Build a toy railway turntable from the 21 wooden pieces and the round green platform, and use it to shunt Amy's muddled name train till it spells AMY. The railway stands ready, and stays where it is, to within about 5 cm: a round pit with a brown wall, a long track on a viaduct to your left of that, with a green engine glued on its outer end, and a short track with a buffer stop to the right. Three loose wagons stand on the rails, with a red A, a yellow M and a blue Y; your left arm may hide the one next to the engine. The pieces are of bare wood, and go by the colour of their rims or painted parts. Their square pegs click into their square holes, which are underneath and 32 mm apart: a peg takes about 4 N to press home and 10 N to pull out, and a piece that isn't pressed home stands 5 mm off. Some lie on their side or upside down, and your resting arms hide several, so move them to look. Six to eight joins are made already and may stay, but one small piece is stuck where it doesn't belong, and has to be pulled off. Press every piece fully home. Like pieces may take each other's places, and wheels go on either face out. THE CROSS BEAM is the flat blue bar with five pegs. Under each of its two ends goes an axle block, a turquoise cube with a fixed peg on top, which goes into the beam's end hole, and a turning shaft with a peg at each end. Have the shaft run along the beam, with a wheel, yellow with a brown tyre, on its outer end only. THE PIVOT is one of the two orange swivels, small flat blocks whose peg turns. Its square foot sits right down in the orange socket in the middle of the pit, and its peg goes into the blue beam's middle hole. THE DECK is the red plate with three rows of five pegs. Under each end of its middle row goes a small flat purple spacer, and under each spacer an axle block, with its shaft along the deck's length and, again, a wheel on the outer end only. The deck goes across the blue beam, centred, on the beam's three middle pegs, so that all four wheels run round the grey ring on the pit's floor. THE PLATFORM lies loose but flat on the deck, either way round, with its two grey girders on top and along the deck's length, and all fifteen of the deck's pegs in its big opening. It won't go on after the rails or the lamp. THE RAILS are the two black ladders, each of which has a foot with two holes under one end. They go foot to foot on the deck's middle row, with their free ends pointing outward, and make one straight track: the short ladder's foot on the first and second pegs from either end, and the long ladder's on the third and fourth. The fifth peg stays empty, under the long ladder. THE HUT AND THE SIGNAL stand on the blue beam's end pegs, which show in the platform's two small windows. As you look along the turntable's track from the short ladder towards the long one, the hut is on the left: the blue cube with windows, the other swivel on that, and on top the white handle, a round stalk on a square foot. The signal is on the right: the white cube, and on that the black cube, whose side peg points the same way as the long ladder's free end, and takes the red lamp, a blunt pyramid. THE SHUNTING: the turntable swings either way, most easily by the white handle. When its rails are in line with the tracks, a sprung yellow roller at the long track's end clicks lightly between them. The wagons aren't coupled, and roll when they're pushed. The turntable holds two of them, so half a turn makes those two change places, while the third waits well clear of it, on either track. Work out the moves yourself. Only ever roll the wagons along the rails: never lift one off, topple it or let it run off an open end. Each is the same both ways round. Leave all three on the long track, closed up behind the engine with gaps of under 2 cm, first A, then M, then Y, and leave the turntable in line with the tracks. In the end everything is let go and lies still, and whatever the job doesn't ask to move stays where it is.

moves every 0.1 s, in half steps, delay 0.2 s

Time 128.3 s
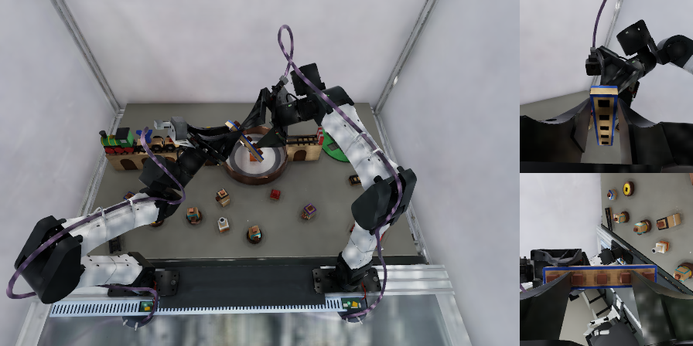C558 R493646369415551512552585502077 L485633366564456563554467422032

R500506494
R500506494
R500506494
R500506494
R500506494
R500506494
R500506494
R500506494
R500506494
R500506494
R500506494 L500500500500500500514
R500506494 L500500500500500500509
R500506494 L499500498500500500508
R507500508 L501502496
R514494525505506503490 L486546483488504510500
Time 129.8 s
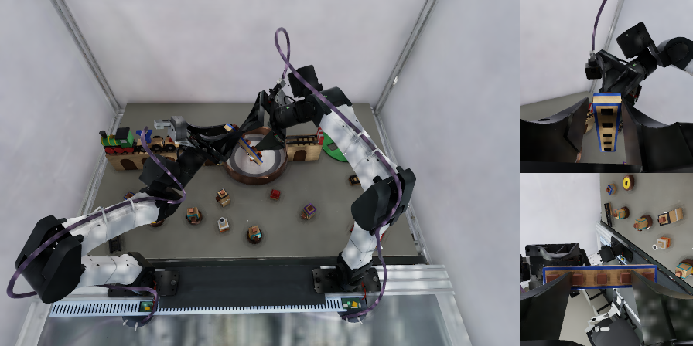C558 R491648365415553506553585501077 L485632366563455563554467422041

R513494523505506503490 L473586468478504517500
R510494520505504503490 L437590465460500527500
R508496519505504503490 L409584470442496537500
R502496514 L399596498416486547500
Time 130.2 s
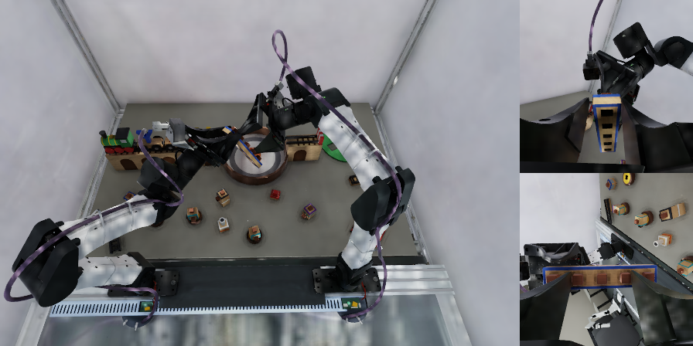C558 R492648366415552507553585501078 L482636363565458564554466423040

R499496509 L410632515394482556500
R496496508 L436686516370486561506
R496498508 L439740513353484567506
R497498505 L429760488343484568507
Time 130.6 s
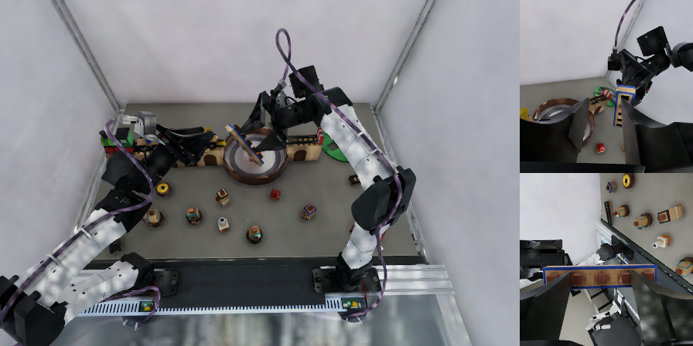C558 R493647367415552508552585501077 L466633364559483579568458440041

R497500503 L422750459342482564500
L419726427345484561505
L419706402350486557500
L421678382358488555500
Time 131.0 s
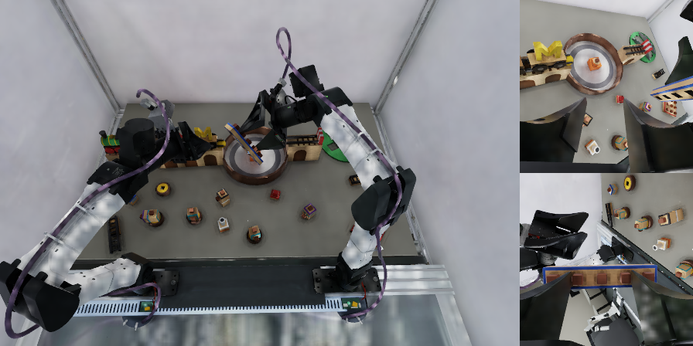C558 R492647368414551509551586502077 L458662370546549573585453478048

L425648373363490551500
L435626378372492548500
L441610384378494544500
L456596399394496537500
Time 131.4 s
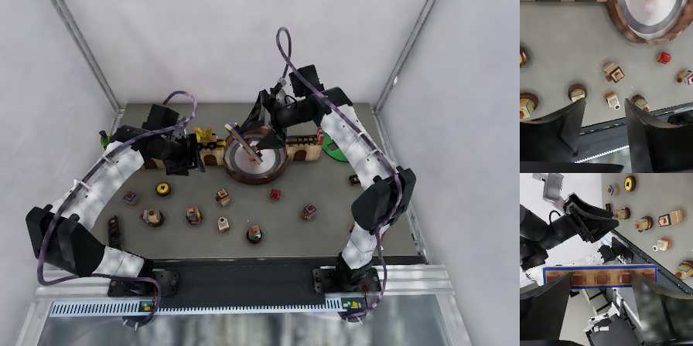C558 R492647368414551509551586502077 L450685363525592531596472507051

L466580412408496528500
L477562427433496519500
L485548440450494514500
L488540441465494509500
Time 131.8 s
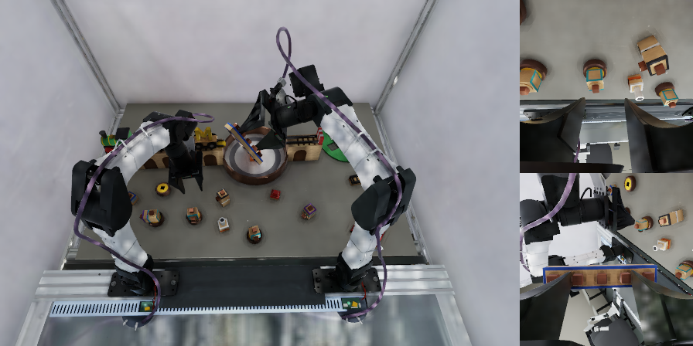C558 R492647368414551509551586502077 L447702356509599491599492515051

L488542435471496507500
L489532437475496506500
L489520443478496505500
L491506457482496502500
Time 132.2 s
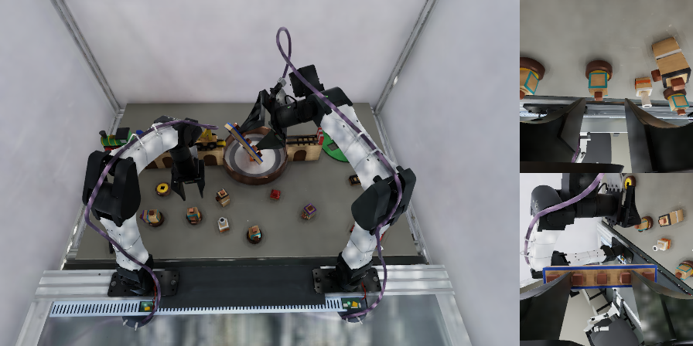C558 R492647368414551509551586502077 L446708353507598483599496516051

L491502457482496502500
L490502455480496502500
L491500452480496502500
L490500455480496504500
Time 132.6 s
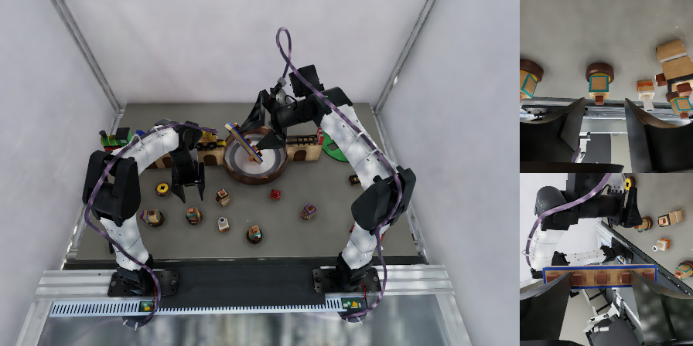C558 R492647368415551509552586502077 L446709353507598483599496517051

L493496463484498503500
L496492474488498502500
L500492485494498500500
L502494493
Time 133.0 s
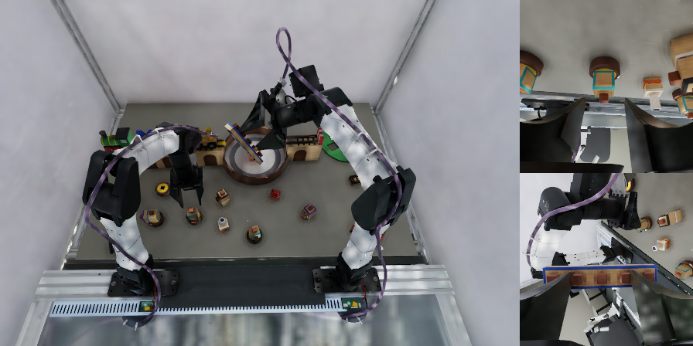C558 R492647368415551509552586502077 L444710349505597477598500518051

L502496499
hold
hold
hold
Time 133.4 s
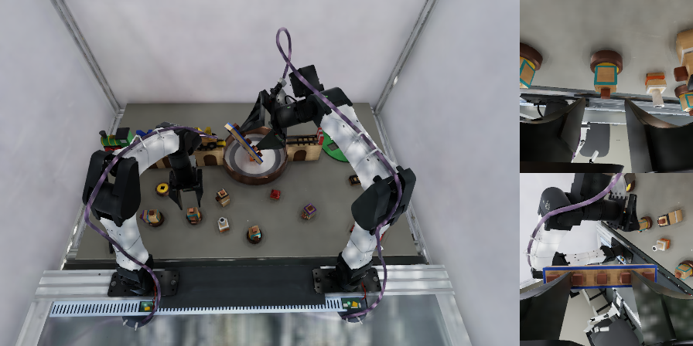C558 R492647368415551509552586502077 L444709347505597475598500518051

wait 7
L503518503504498499500
L506534505506496498500
L506538505506496498500
L506540505506496498500
L506538506506498498500
L505538503
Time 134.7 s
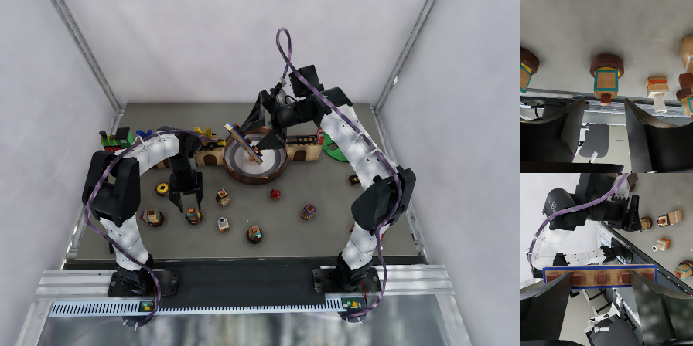C558 R492647368415551509552586502077 L444713347505597475598500520051

L505530503
L505526503
L504526501
L505526496
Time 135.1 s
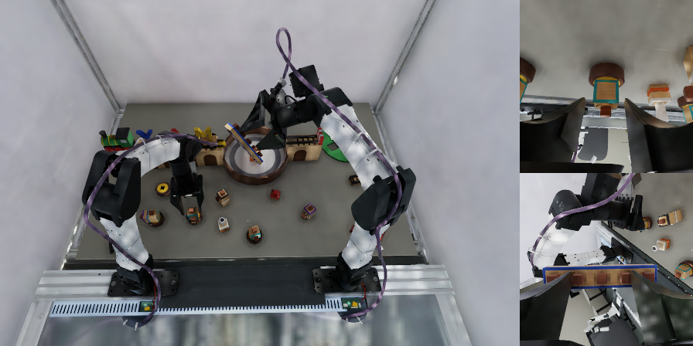C558 R492647368415551509552586502077 L444716346506597476598499520051

L505528494500500500500
L505522496
L506516498500500500500
L505512494498500501500
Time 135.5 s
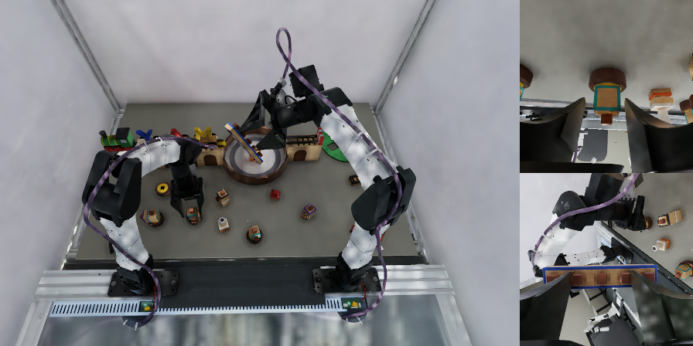C558 R492647368415551509552586502077 L444719345506597476598499521051

L505510496498500501495
L505510496498502501495
L505510496
L505510496
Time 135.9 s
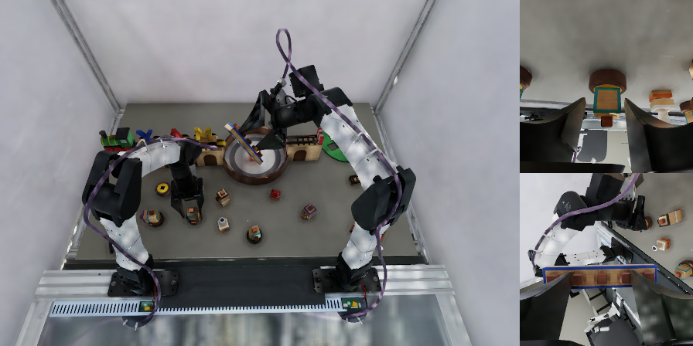C558 R492647368415551509552586502077 L444719345506597476598500521047

L505510496
L503510497
L501508497498500501493
L500508500498500501493
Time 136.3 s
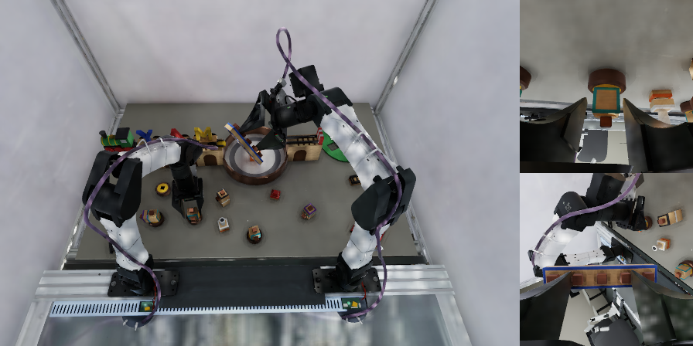C558 R492647368415551509552586502077 L445719345505597476598500520046

L500506500498500501495
L500506500
hold
hold
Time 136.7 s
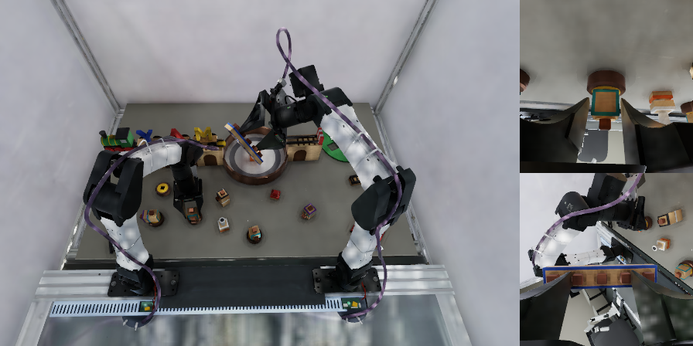C558 R492647368415551509552586502077 L445720345505597475598500520040

L500498500500500500478
L500498500500500500478
L500498500500500500484
L500498500500500500487
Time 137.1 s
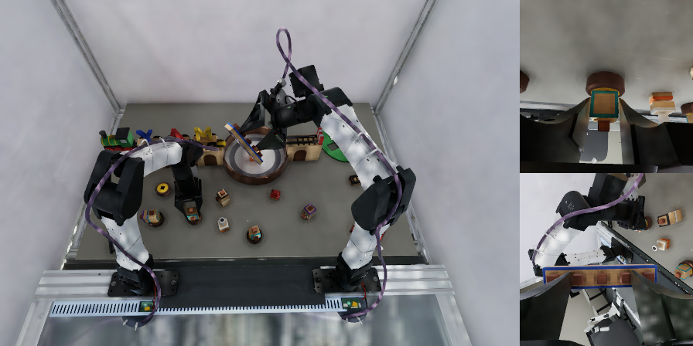C558 R492647368415551509552586502077 L445720345505597475598500520032

L500498500500500500487
L500498500500500500487
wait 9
R488460537537506493490 L499474490494496500490
R478420576577512486490 L498450482490494501490
R445384599613522488490 L506412494492474494490
R415368604633524490490 L516380512498454488490
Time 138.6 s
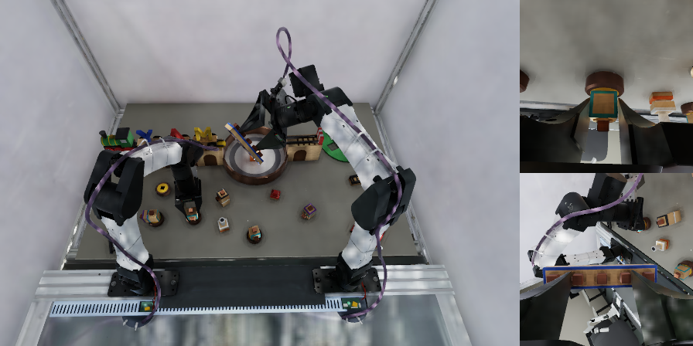C558 R492645371416553515554584507077 L445719344505596473598501521032

R393382581631532497490 L514352544509424476490
R385378569627540505490 L506340567515402468490
R389370541620554521490 L494346575515390462490
R397360511614566536490 L492356574512386459490
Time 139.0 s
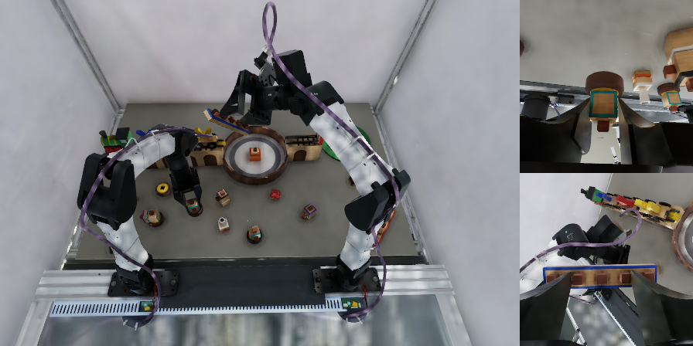C558 R476633378420540545559566547077 L447702350520596481589491545032

R429362461596578560490 L504366547510402459490
R460350426583586585490 L517368526511414461490
R517386400553590603490 L518402509511448474490
R560420383529592619490 L510438505512474484490
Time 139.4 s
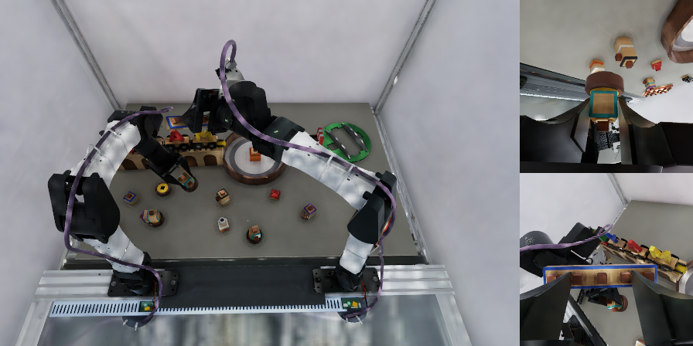C558 R455631371428510569564548560077 L445684358539592503553475581032

R592474373501582625490 L502472508508490491490
R615520366479572628490 L501490510503496495490
R621570379463560624490 L499490509
R618604394451548620490 L499490509
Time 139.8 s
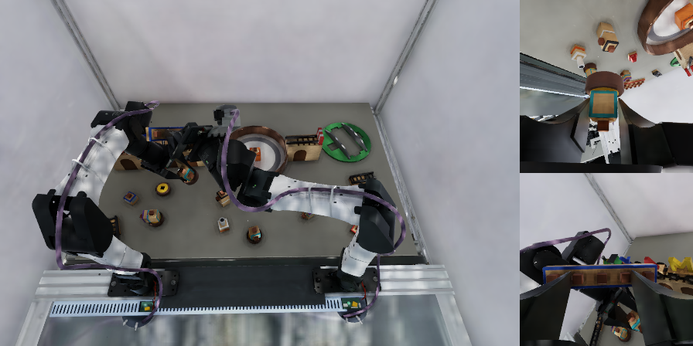C558 R454632355450481584561561550077 L447677357543590510543470585032

R585616436454536600490 L499490511505498496490
R543628476459526576490 L500490513505496496490
R516584505474518544490 L507490508505496496490
R511536509486510523490 L515490500503496497490
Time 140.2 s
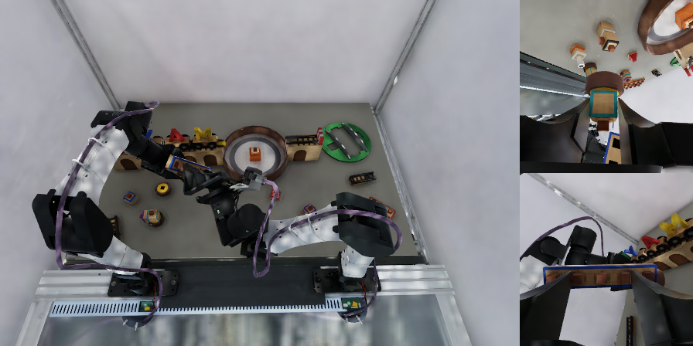C558 R463650341472482594539588528077 L447677357543590510543470585032

R512500505495506516490 L521490493
R509492503497504511490 L526490490
R509494503498504507490 L532490482506502500490
R507496502 L533492477508504500490
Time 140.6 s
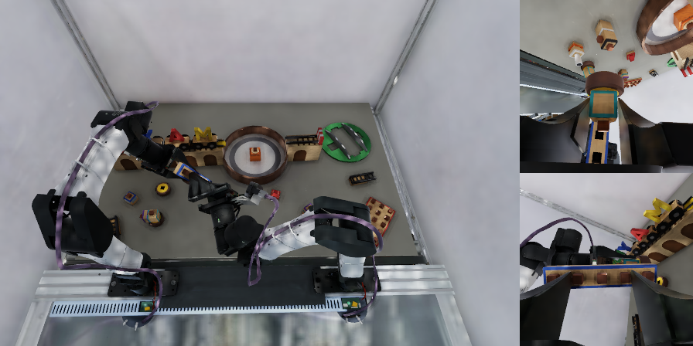C558 R464655342477485596532592523077 L448677357544589510540471587032

R505498503 L524496482506504500490
R505498503 L512502490
R505498503 L504504499
L502506499
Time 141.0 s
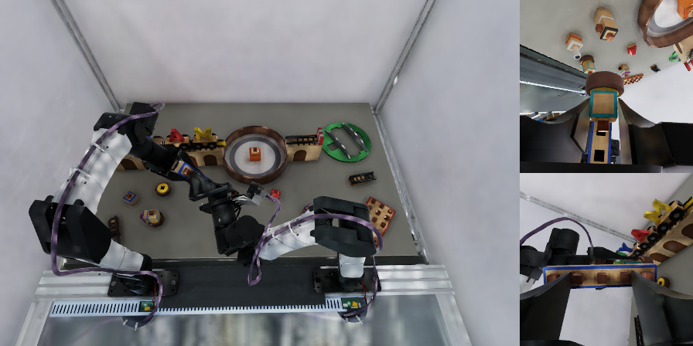C558 R464655342478485596532592522077 L452675354545589510541469586032

L502506499
L502506499
L502504499
hold
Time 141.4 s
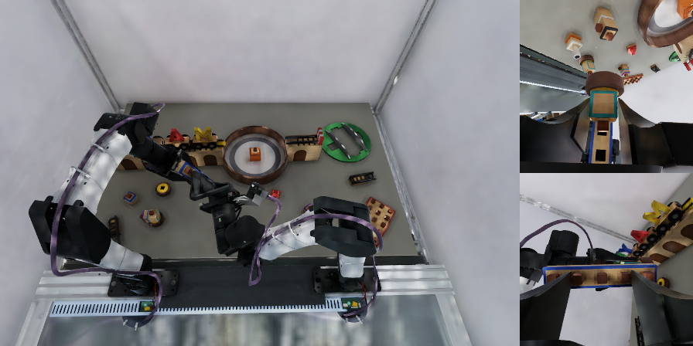C558 R465655342478485597531593521077 L452675354545589510541469586032

hold
hold
hold
hold
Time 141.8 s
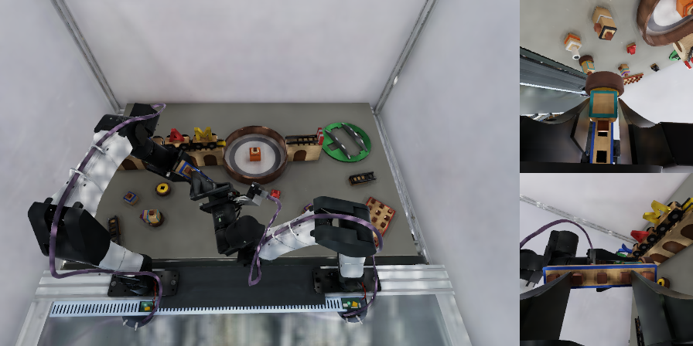C558 R465655342478485597531593521077 L452675354545588512542467585032

hold
hold
hold
hold
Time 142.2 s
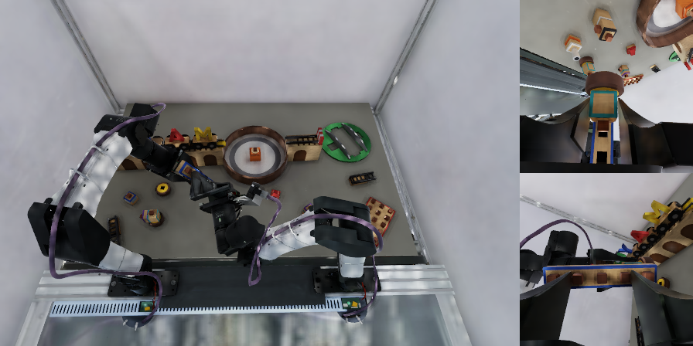C558 R465655342478485597531593521077 L452675354545589512542467585032

L506504498
L512506498499504498490
L514506498
L511504501
L507502502
L503500503
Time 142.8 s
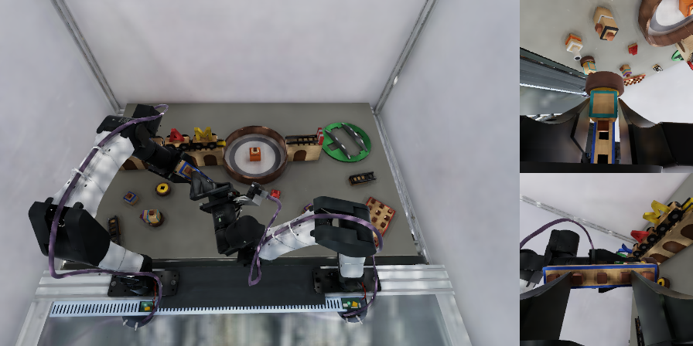C558 R465655342478485597531593521077 L453676354545589511544468584032

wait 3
R500500500 L504498501
L504498501
L504498501
L508498498500502500490
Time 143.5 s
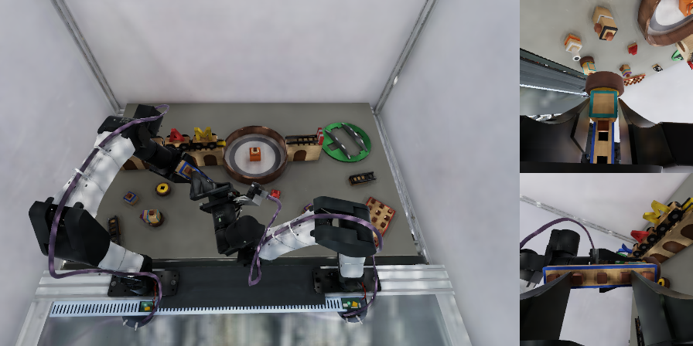C558 R465655342478485597531593521077 L454676354545589511543467584032

L513498494500506500490
L518498490500508500490
L518498490500508500490
L516496491
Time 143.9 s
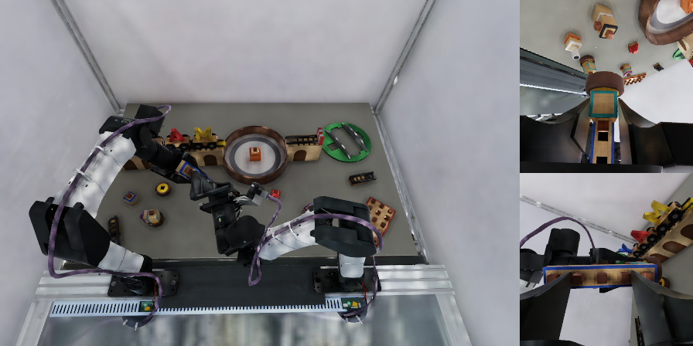C558 R465655342478485597531593521077 L455676353545589510545468583032

L512496490497504497490
L508494491
L507494489
L510492486494502495490
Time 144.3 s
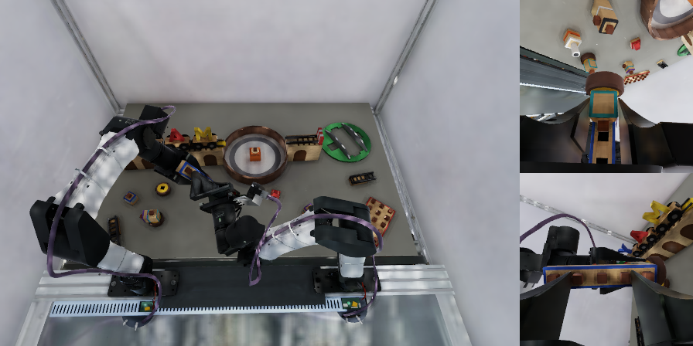C558 R465655342479485597531593521077 L457676352545589509547467582032

L513490481493504492490
L515490481493504492490
L516488478491504490490
L514490483494502494490
L508494487494502495490
L506496492497500499490
L503498497500500500490
L502498499
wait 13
R489496497503494501490 L522488476495508489490
R477492494506488505490 L543480455489516478490
R468490491506482506490 L554470439482520470490
R456486486509476508490 L566460423475524462490
R455486485509474508490 L559460427475522462490
